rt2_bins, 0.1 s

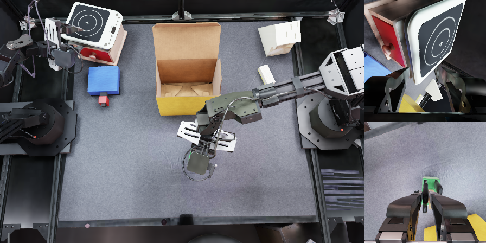R -121 -46 147, -24 7 -97, 31 95 -1, 9. L 255 333 161, 53 -61 -59, 63 -18 75, 52. Camera -285 9 1010, 29 0 -96, -2 -100 -1

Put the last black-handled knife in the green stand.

0 128 128 126 128 128 128 255 128 128 128 128 128 128 4
